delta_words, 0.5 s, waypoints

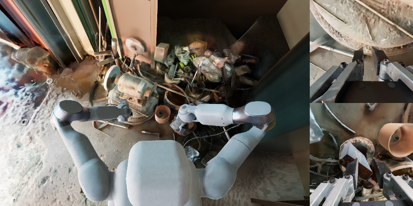R 184 1232 379, -3 99 13, -67 -11 73, 27. L -186 1321 466, -3 96 27, 100 2 7, 15. Camera 1503, 2 92 40, 100 -2 0

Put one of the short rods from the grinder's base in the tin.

R right 13 up 11 near 21 tipaway 0 open 1 L down 19 away 23 tipaway 1 ccw 12 close 1
